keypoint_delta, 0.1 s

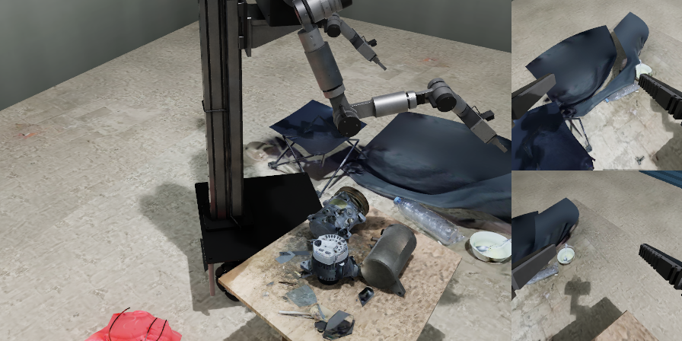R 745 920 1511, 74 66 13, 16 1 -99, 92. L 533 996 2278, 72 68 15, 18 3 -98, 92. Base. Camera 1281, 0 56 83, 100 0 0

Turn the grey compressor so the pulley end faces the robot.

R500500500500500500500500500 L500500500 B510499508
